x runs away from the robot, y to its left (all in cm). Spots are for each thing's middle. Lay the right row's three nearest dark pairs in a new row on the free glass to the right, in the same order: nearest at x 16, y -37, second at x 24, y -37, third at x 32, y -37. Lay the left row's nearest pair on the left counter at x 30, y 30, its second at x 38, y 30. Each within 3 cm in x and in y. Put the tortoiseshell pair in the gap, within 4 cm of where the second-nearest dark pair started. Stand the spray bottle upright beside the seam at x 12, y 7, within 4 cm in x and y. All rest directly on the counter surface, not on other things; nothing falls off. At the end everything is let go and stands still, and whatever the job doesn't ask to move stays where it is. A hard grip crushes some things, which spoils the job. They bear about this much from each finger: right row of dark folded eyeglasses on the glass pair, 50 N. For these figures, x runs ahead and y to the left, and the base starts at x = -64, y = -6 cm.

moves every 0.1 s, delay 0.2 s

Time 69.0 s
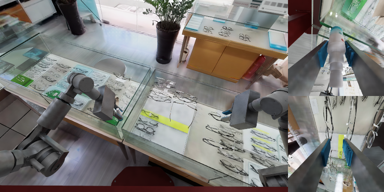C554 R601654332493596528460523411026e618619262 L472667341542591501497500600031e418613283 E500555

hold
L504490500
L508481499
L528486497
L547494496
L541503496e513492507
L529511497501501500500e502494506
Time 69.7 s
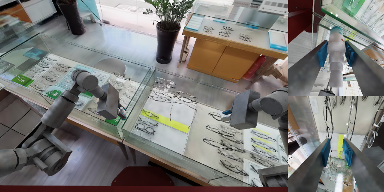C554 R601654332493596528461523411026e618619262 L483662339543590500497501600031e422612284 E500555

L513512499
L503510500
L500505500
Le495498504
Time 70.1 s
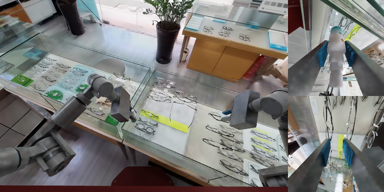C554 R601654332493596528460523411026e618619262 L491667339542591501497500600031e425610285 E500555

L500500500500500500525e495497504
L500500499500500500525
L500500500500500500508
hold
